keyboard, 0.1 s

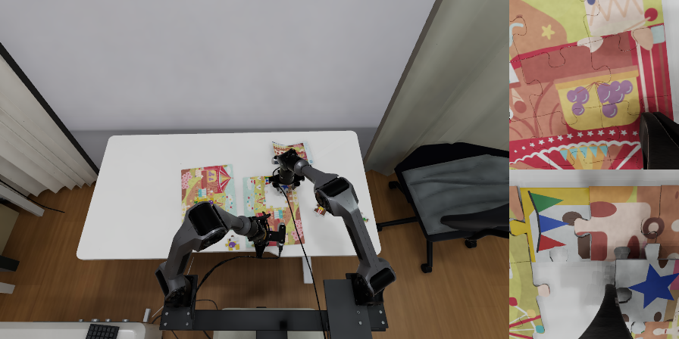R 106 1113 550, 2 100 -2, 100 -2 4, 56. L 14 1124 321, 17 98 10, -11 12 -99, 0. Camera 1144, -2 87 50, 100 2 0

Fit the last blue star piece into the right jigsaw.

R> x2 L> f2
